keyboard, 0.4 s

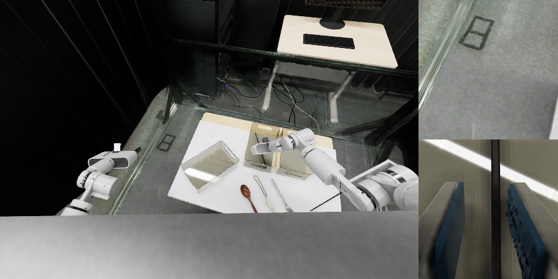R 263 860 509, -4 89 45, 99 -1 11, 21. L -416 755 460, -1 67 75, 100 -1 2, 94. Base. Camera 887, -2 83 56, 100 3 0

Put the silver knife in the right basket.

R> a9 r78 s54 q3 z20 B 0 0 0.1
